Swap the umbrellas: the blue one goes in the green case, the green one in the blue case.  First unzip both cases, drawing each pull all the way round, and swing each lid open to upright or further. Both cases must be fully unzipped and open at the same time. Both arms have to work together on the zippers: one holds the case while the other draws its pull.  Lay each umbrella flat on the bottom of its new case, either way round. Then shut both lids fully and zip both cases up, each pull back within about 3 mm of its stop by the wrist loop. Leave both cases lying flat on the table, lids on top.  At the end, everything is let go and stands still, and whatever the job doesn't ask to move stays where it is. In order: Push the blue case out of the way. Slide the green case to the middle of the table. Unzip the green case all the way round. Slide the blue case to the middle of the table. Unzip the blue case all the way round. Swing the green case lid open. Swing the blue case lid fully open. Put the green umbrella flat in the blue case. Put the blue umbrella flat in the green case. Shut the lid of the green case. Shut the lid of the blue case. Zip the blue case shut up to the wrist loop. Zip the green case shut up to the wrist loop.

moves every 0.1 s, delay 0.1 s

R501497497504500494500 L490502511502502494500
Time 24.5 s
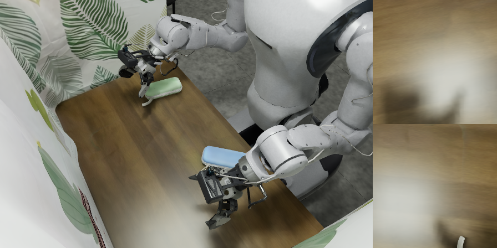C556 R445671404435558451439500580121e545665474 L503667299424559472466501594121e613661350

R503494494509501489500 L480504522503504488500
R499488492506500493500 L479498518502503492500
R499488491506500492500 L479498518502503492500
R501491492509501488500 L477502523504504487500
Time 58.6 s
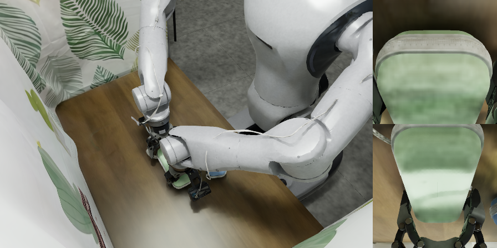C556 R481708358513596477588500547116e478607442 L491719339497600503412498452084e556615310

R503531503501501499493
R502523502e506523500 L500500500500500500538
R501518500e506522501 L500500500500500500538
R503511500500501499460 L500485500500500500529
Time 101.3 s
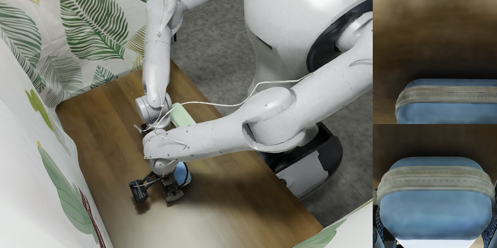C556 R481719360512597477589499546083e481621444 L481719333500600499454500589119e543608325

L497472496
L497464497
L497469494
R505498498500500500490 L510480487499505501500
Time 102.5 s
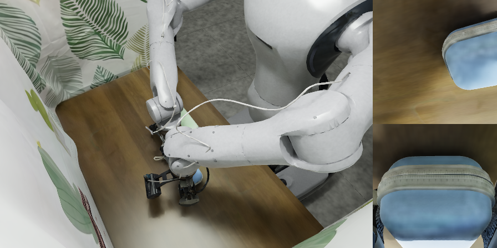C556 R491719360514597480586499551083e481621444 L498703325500600503481497598120e554590306

R513496492 L512497487499504500500
R507497493 L509497489498503500500
R504497494 L510497489498504501500
R504497494 L510498489499504501500
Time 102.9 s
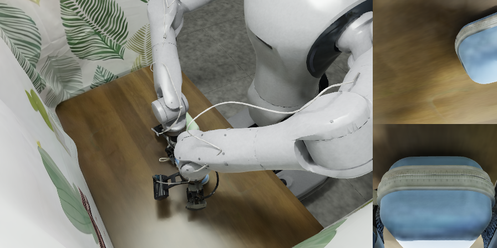C556 R495719359514597480585499553083e482621443 L504703322500600502489498599120e558587302

R504498494 L508498490499503500500
R504498494 L507498490499502500500
R504498495 L506498491499502501500e509500493
R504498495 L505498491499502501500e509500493
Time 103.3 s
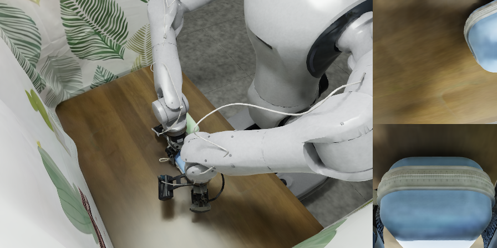C556 R495719359514597480585499553083e482622443 L507702320500600502494498600120e561585300

R505499495 L506499493
R505499495 L506499493500502500500
R505499495 L503499493
R505499495499499499538 L500499493
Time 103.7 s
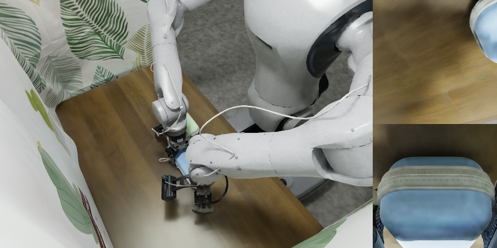C556 R495719359514597480585499553083e482622443 L510702319500600503497497600120e563585298

R505499495499499499538 L500499494
R503497495499500500529 L500499494
R500497496499500500510 L500499494
R500497497 L499499494
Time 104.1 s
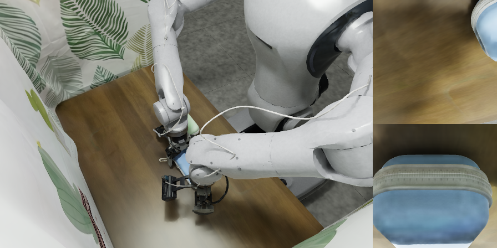C556 R497720358515597479584499554120e482622442 L510702319500600502497498600120e563585298

R499497497 L499499496
R498498498 L500499497
hold
hold
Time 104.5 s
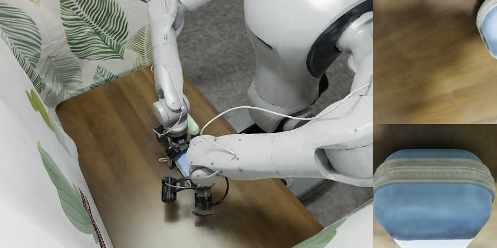C556 R496719358515597479584499554120e482621442 L510702318500600502497498600120e564585298

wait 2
R500487500
R500475500
R499469499 L499500507496507503460
R498469500 L498500515493513506460
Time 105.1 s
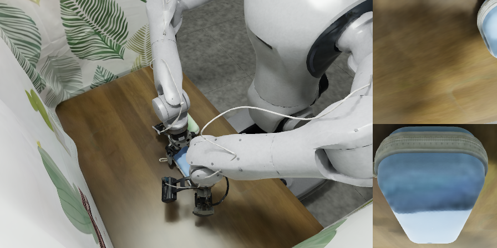C556 R497713358515597479584498554120e480619444 L509702318499600500499500600113e564584298

R499478514499501507460 L499499519494514505460
R499486529498502513460 L500499516495513504470
R503493532499501510460 L499500511496510504482
R502496532499501510471 L499500512495510504493
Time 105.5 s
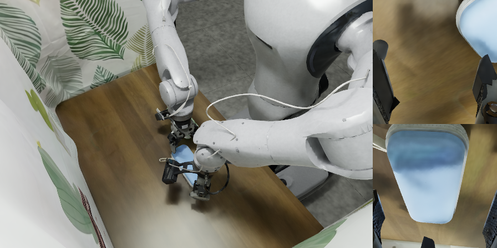C556 R497704364504597477585509552081e477614451 L509702324491599493517508598062e561582300

R501498535498502513483 L499499513494512505500
R504500532499501510493 L500499513496510504500e497500503
R504499533499501510500 L500500512496510504500e497502503
R501498536498502512500 L499501514495512505500
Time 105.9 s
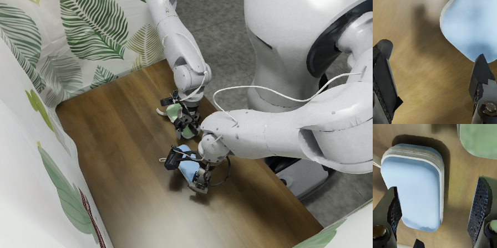C556 R497703376487596474583525549058e476612460 L508701328482598488531517593058e559581302

R504500533500501509500 L501501514496510503500
R503500533500502510500 L500500512495510503500
R502498535498502513500 L497499513494512505500
R506500533499501510500 L500500513496510504500
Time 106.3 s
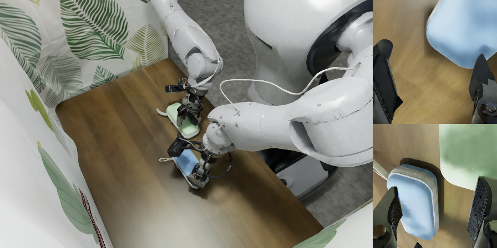C556 R496702388470591472579541546058e476612466 L507701333474595485545526586058e556580304

R506500533500502509500 L500500512496510504500
R504499534499502511500 L499500512495511505500
R506501533500501509500e499496496 L500500512495510504500
R506503520501501504500e498493491 L500500514494511504500
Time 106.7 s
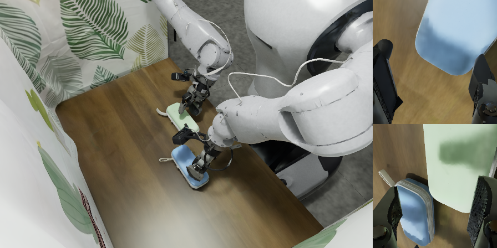C556 R497701401454584471573554542058e476612469 L507701338465592483555535576058e553580308

R502501505 L498499517494514506500e489502512
L500500512496510504500e495503505
L502502510497508502500
Re498492493 L500501511496509503500
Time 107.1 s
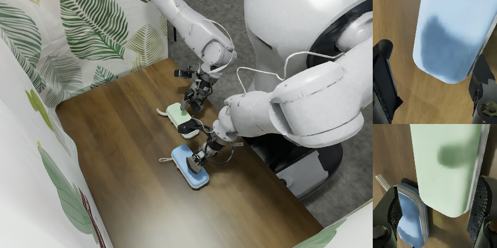C556 R498701404452583471571555543058e475610467 L506701343456588483564544564058e549580312

Re498491491 L500500512496509504500
L500500507497506502500
L500500505498505502500
L499500506498505503500
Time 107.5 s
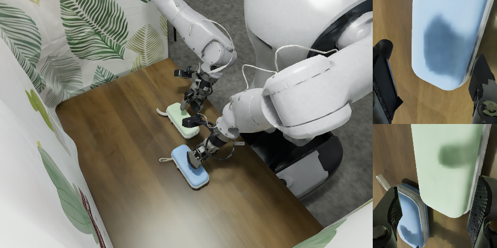C556 R498701404452583471571556543058e475609465 L506701347451586484568549554058e546580316

Re498491492 L500500507497505502500
Re498490490 L500500507497506502500
L500500507497506502500e498504503
L500500505498504502500e499505500
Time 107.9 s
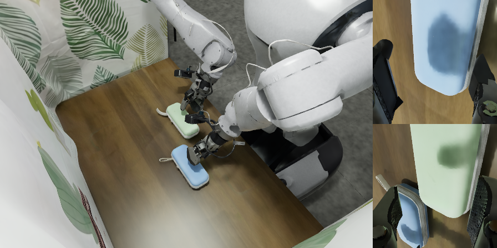C556 R498701404452583471571556543058e475607463 L505700349447583485571554546058e544580319

L501501504
L501501502
hold
hold
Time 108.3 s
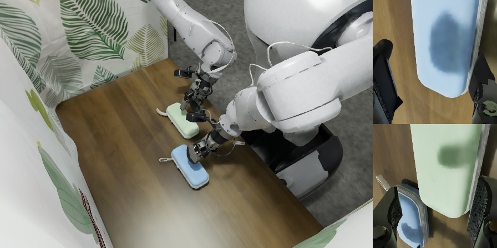C556 R498701404452583472571556543058e475607463 L505700350445582485571555544058e544581319

hold
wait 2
R500510500 L499510501
R500520500500499499500 L498520502
R500525501 L498526503500501500500
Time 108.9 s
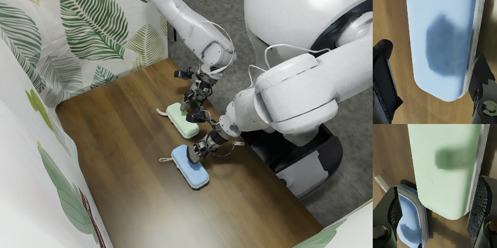C556 R498704404453583471571556543058e475608462 L505703351445582485571555544058e544584320

R500526502 L497526503
R495516498 L494515498e503517494
R490506495 L490505494e507507489
R490495494 L491495493
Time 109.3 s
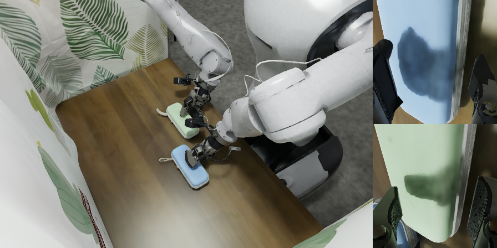C556 R497711403454584471572555544058e476612461 L503711351445582486571555543058e543591320

R492488496 L494489496
R493483495 L493483495
R491481495 L491480494
R486480492e497480502 L486479491
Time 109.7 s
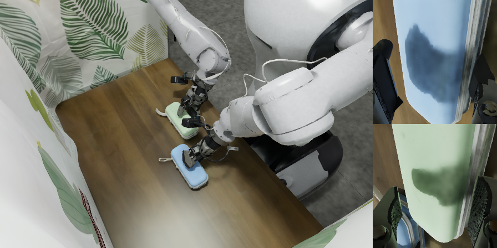C556 R494707402454584471572554544058e475608463 L501706350445583486571555544058e545588317

R483481490e497479502 L483480490e509486488
R481485487502499498490 L481485488502501497490e512489485
R481490488504500494490 L480491488505500493490
R478494487505501490484 L478493486507499491484
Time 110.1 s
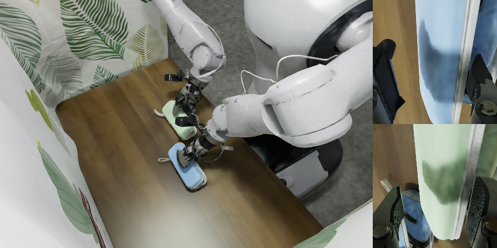C556 R489702398458587474573550546052e474601464 L496701346450586489575550544052e548583313

R478498488507501487489 L480496488509499488488
R476498487508502487488 L478498486509499487487
R475498486508501487492 L476498486509499487492
R478502485508501487500 L479502487509498487500
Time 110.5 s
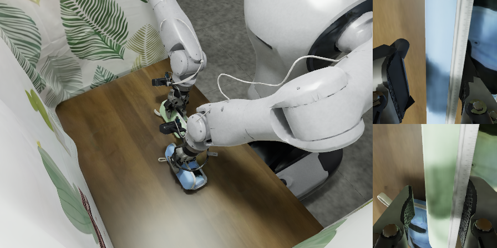C556 R483702395477596486582527551035e474598466 L489701342468595500583528549034e550582311

R480506487508501487500 L482507489509499487500
R482509488508500488500 L483510490508500488500
R483511490507501489500 L482510490507499489500
R484514489504501493494 L484514491504499493494e492531512
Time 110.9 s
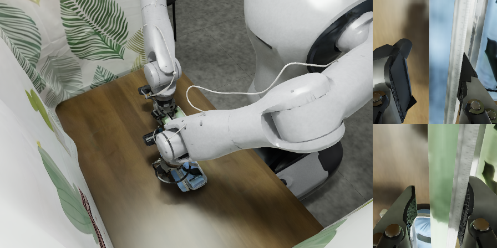C556 R476704391497600498585504553032e474598459 L482704338488598513586504551032e547589314

R485518490502501498494 L485518490501499498494e494531511
R489522492501500499492 L489522494501499499492
R491523493500499499495e504523491 L489522494501500499495
R492519496e504521495 L491518495
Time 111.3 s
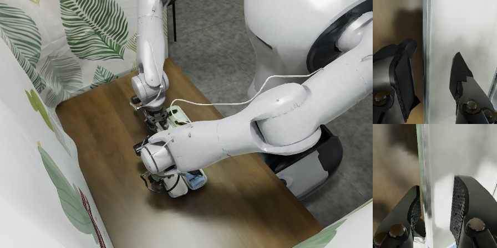C556 R470711387501600500585500553024e475603453 L476711335492599515586499552024e544600319

R494514496 L493513494
R496491497 L497490497
R499470499 L500469499
R510471506499500500540 L508469506501500502540
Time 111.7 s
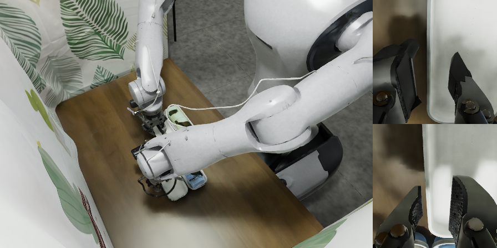C556 R469712386502600501585498552022e475606452 L475712334493599515586498552023e544603321

R522483515498500500540 L520481514503500503540
R527491519498500498540e498501529 L528490518504501502540e519484472
R526494520498500498527e500504529 L527492517503501502527e520490474
R527497519498501498515 L527494519504500502515
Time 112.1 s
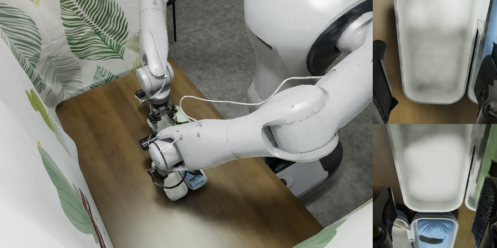C556 R477705390502600498585499552072e474602461 L483705339490598518585499552072e549594312

R527499518499500499505 L525495517504500502505
R516500512 L515496510
R513500511499499499500 L512497507
R512500511 L512497507501500501500
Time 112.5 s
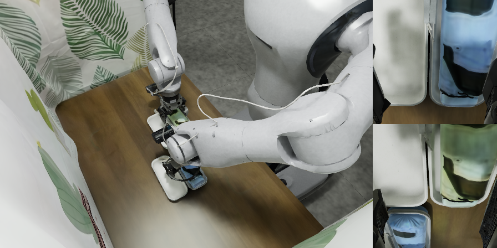C556 R486704396504600495585499552081e474603468 L492704345488597522585499552081e554591306

R513500510 L513498507
R510500508499500499500 L510498505501500501500
R508500507e502505510 L508498504e508501493
R506500506 L506498503501500501500
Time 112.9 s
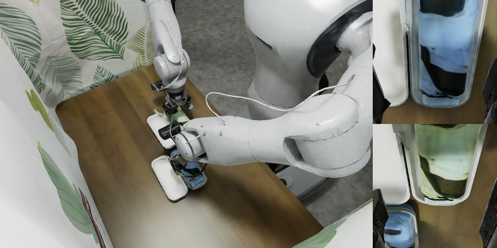C556 R491704399505600494585499553081e475603472 L496703348487596523585499552081e556590304

R506500504 L506499504
R505500504 L506500504
R505500505 L505499503
R505501505 L505499503501500500500
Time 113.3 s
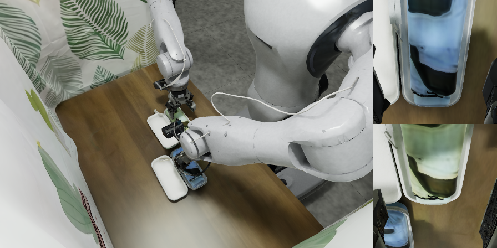C556 R493703400505600493585499553081e475604474 L499703349486596524585499552081e558591302

R503501504 L503499500
R501501503
R500501502
R499501502
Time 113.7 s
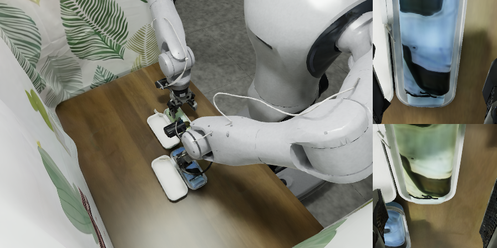C556 R494703401505600493585499553081e475604474 L500703350486596525585498552081e559591302

R499501502
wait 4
R496515498499501499500 L497513498500503501500
R492528496 L495526497500505501500
R493528497 L500528498500504499500
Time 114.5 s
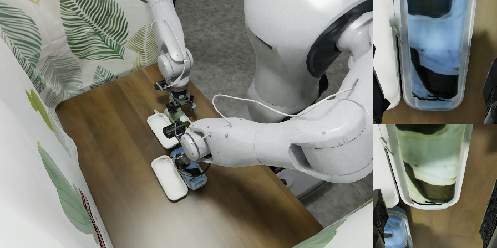C556 R493707401505600493585499552081e475605474 L498706349485596525587500550081e558592302

R498518498 L502519500
R501511499 L502512500
R501506499500501500460 L502507501501501499460
R500502499500501500460 L502503501500501499460
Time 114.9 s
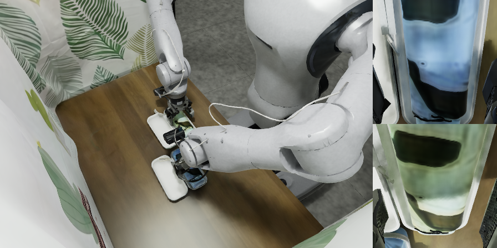C556 R492714400506600493586499552075e476609471 L498712348486596526588500548075e556596304

R500500499500500500468 L501502501500500499468
R500500499500500500485 L501501501500500499485
R500500499500500500486 L501501501500500500485
R500500499500500500486 L501501501500500500485
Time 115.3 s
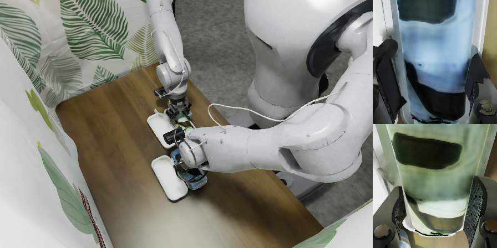C556 R492714400506600493586499551051e476609471 L498713348486596526588500547051e556597304

R500493499 L501495501
R500487499 L501489501
R499475498 L499476500
R498467498 L497466500e511485489
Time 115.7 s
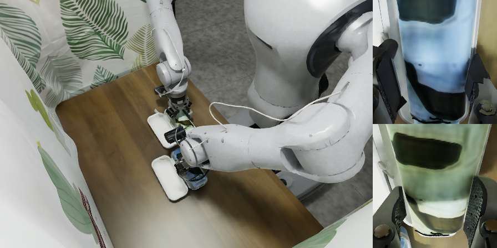C556 R492711401506600494586498551051e475608472 L499710348487596526588499548051e557595303

R498477497 L496477500e509492492
R498491497 L497491502
R499498499 L500498501
R499499499
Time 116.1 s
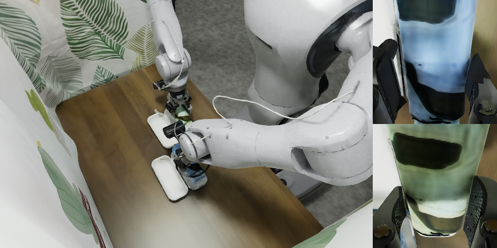C556 R492705400506600494586498551051e475604474 L499703348487596526588499548051e559592301

R499499499 L499498500
L499498500
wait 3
R502499484 L492498487
R505499470 L484497475
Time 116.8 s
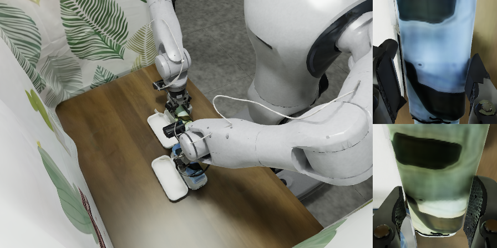C556 R492704399506600493586498551051e475604472 L498703348487596526588499547051e559592301

R507500464499500500490 L478496468
R507502465 L478496470
R507502464500501500490 L478496470
R507501464 L479497471
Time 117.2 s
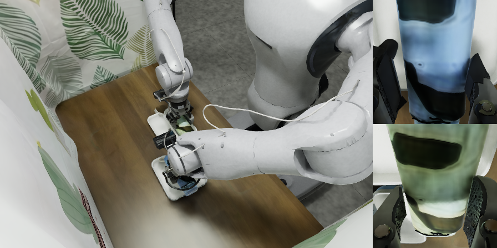C556 R493704386506600493586499551051e475606461 L490701336487596526588499547051e559592302

R508501464 L481498471e497511503
R507501464e508517470 L480497471e495513505
R508501464500501500490e510519472 L480498472
R509502464 L488500484
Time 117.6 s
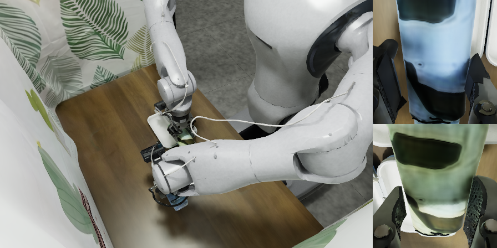C556 R495704369505600492587499549051e477611446 L481699322487596526588499547051e557595303

R509502464 L497501496
R508501464 L501502502
R508506469501501500490e516518473 L501502502
R507510475e516521479 L500501501
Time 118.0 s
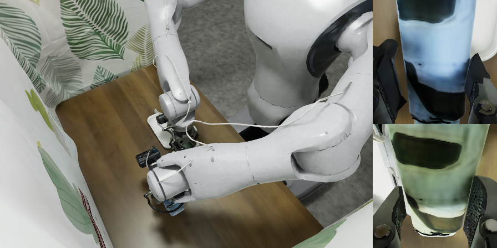C556 R497704357505600493587499549051e481614436 L480699321486596525588500547051e556596304

R509512481
R506510485
R503506490 Le496496503
R502507496 Le496495504
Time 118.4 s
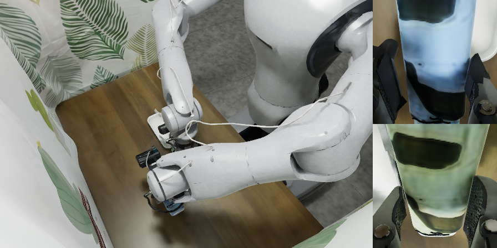C556 R499708350505600493588499548051e486619429 L481699322487596526588499547051e556596304

R502510499e505512502 L499499497
R502511501e505514502
R504507501
R502506501
